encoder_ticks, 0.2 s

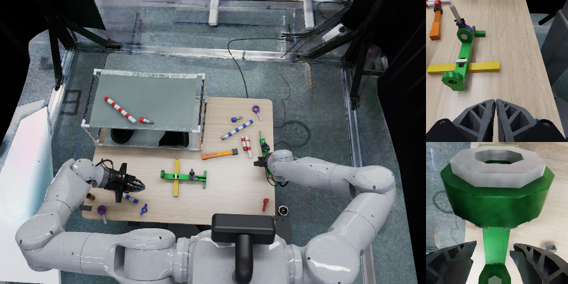R joints -19 -48 -28 -94 -65 -11 38, 445 -156 33, 42 8 -90, -19 98 -1, 41. L joints 71 -9 -34 -78 -33 -30 -63, 269 346 104, 0 -71 -71, -100 0 0, 0. Camera -23 53 1304, 38 2 -92, 5 -100 0
1829,1503,1735,973,1308,1926,2478,41,2861,1944,1657,1165,1667,1703,1327,0

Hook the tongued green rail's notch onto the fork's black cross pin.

1819,1491,1734,996,1306,1930,2468,42,2861,1944,1657,1165,1667,1703,1327,0
